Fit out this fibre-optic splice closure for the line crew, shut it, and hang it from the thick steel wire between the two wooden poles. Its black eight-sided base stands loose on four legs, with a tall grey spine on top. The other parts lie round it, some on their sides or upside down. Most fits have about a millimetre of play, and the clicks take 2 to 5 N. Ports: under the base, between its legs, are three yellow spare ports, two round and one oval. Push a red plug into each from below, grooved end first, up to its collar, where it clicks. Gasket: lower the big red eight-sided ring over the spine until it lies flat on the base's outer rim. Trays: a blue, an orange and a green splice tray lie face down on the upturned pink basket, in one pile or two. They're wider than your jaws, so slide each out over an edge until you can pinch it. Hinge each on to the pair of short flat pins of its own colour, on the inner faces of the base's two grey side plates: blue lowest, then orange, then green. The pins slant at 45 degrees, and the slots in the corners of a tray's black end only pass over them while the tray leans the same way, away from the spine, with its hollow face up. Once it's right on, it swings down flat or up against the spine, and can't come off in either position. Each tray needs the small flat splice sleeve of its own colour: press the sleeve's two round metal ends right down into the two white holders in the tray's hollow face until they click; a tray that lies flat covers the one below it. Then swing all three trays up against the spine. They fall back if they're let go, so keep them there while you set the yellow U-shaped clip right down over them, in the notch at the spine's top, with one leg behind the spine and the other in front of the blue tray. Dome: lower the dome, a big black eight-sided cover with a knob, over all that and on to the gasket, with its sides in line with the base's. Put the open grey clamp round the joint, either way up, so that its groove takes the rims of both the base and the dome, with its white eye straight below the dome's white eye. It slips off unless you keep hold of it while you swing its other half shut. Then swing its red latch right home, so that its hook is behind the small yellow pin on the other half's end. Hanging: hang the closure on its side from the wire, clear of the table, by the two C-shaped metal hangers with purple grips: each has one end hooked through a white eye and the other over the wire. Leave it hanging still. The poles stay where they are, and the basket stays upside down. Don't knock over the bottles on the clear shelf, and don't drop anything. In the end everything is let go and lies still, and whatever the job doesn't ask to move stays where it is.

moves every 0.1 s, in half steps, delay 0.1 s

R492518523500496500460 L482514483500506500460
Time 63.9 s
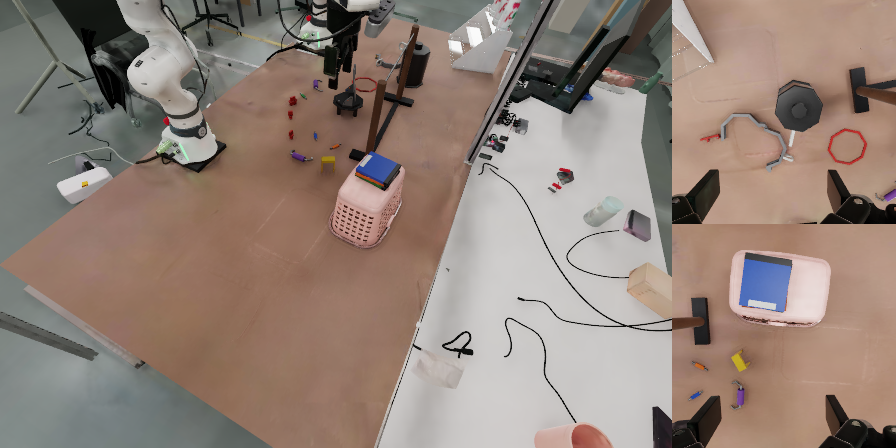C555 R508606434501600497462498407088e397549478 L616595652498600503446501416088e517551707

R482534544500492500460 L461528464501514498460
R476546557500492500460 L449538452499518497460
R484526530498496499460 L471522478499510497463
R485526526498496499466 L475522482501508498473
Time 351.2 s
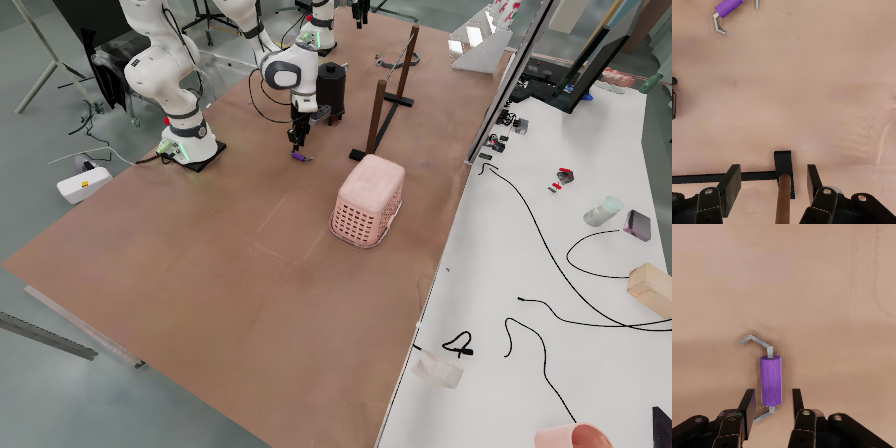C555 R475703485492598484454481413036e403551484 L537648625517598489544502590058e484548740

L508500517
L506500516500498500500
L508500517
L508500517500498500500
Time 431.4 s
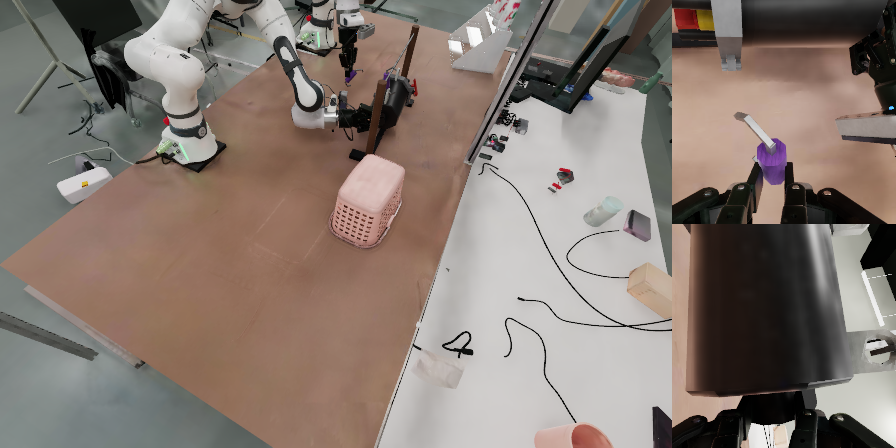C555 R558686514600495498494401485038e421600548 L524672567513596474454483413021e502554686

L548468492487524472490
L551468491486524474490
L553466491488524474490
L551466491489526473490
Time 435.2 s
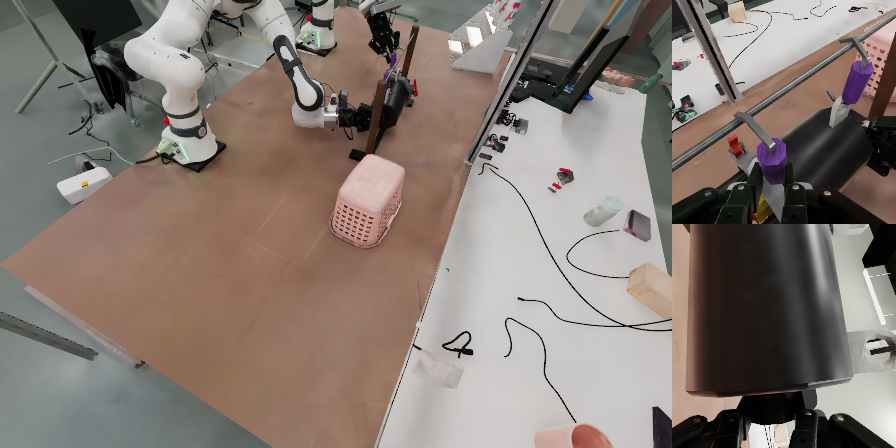C555 R558686515600496497495401485038e420599548 L564650557542564436412511454021e508555687

L511504494501500507490
R498500499499500502490 L511504496
R497500496494500504490 L504506497502502505490
R496498494491500505490 L500508496501502507490
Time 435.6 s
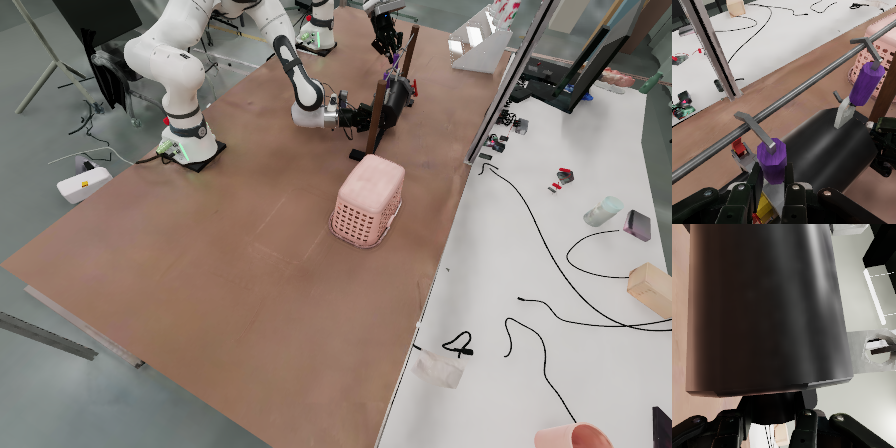C555 R558686514600496497496401486038e420599548 L566650556540566436412509454021e509555686

R496496494491500505490 L503512499502500510490
R498496495492500503490 L503512499501500507490
L499506497500502504514
L500506500501500503511
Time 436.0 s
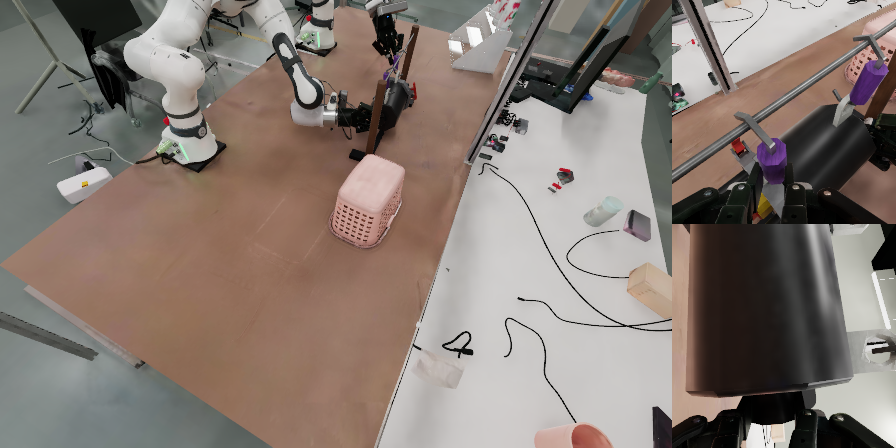C555 R557686513600498496498400491038e420598548 L566652556536568437411505454021e511556686

L500506500502500501511
hold
hold
hold
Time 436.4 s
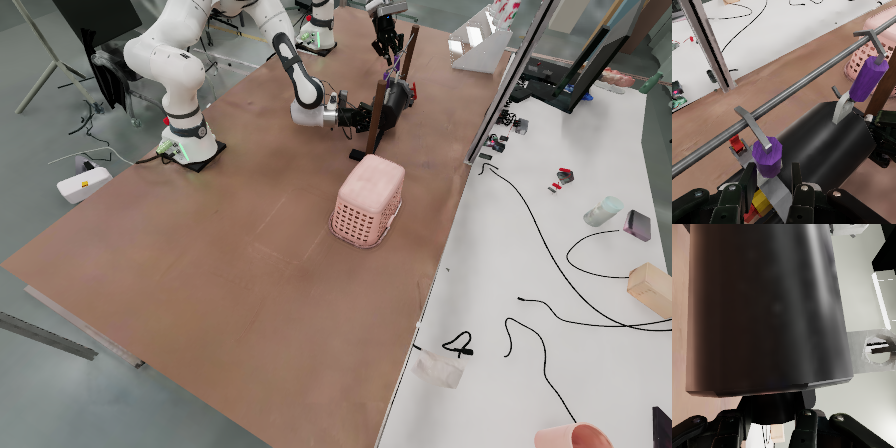C555 R557686513600498496498400492038e420598548 L566652556536569437411505455032e511556687

hold
hold
hold
hold
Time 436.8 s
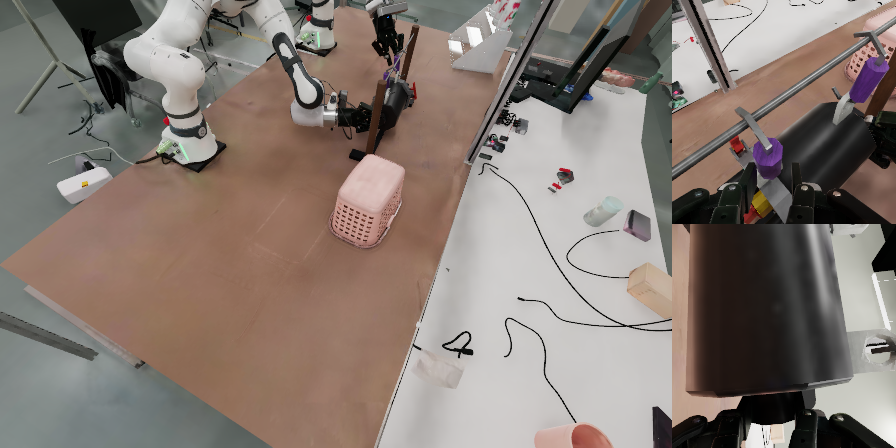C555 R557686513600498497498400492038e419598548 L566652556536569437411505455032e511555687

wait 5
R498504499 L493488510
R499506497 L489478519
R499506497497500501490 L487472527
R500504500 L493484521
L494492513
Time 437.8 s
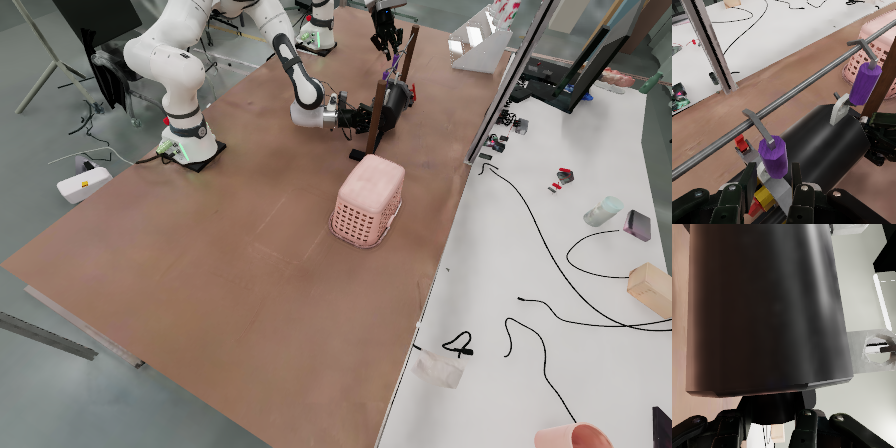C555 R557687513600499497499400493038e420599548 L564648559536569437411505455032e510553691

R500502500 L493494510
R500504500 L493488514
R500504500 L492488516
R500504500 L493490514
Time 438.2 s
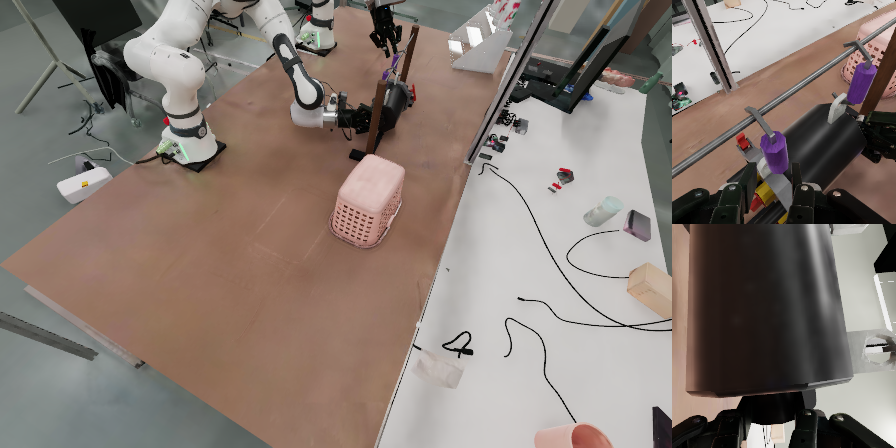C555 R557687513600499497499400493038e420599548 L563646561536569437411505455032e509552693

R499506497 L494492513
R499506497 L494490513
R499506497 L496494509
R500506500 L497498505
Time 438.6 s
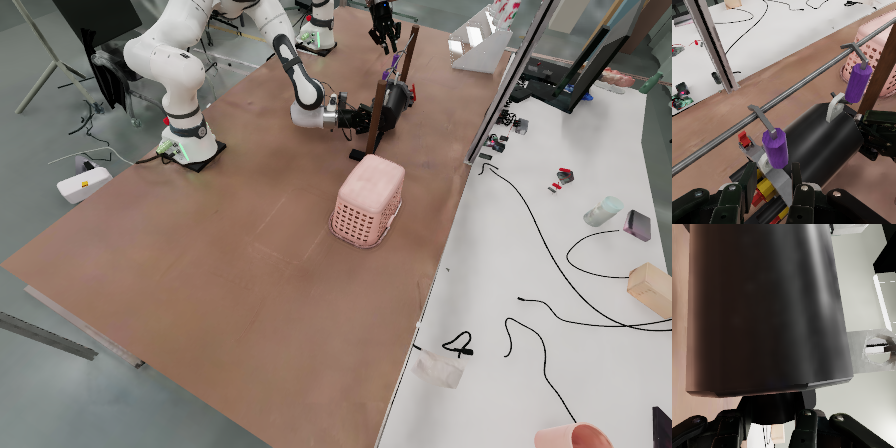C555 R557687513600499497499400493038e420599549 L562645562536569437411505455032e507551695

R500506500
R500504500
R498504499
R498504499
